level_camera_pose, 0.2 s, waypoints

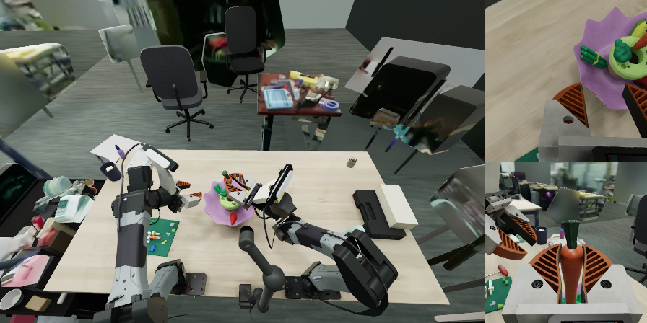R -54 576 409, -84 -21 50, 53 -7 85, 26. L -198 619 392, 49 65 58, 77 -1 -64, 52. Camera 877, -1 75 66, 100 1 0
R487644352416479550553493585026 L451655348549565558577499436052

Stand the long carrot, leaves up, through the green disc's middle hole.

R487646351416481551553494585021
